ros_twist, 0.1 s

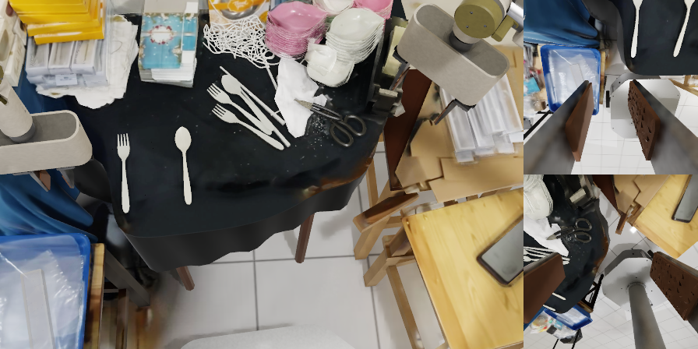R 547 -309 245, 3 11 -99, -74 -67 -10, 84. L 490 290 218, 0 1 -100, 0 -100 -1, 31. Camera 59 17 1119, 40 -5 -91, -13 -99 0

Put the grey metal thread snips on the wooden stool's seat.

right_twist: {linear: {x: 0.134, y: 0.095, z: -0.147}, angular: {x: 0.14, y: 0.09, z: -1.14}}
right_gripper: {position: 0.084}
left_twist: {linear: {x: 0.000, y: 0.000, z: 0.000}, angular: {x: 0.00, y: 0.00, z: 0.00}}
left_gripper: {position: 0.030}
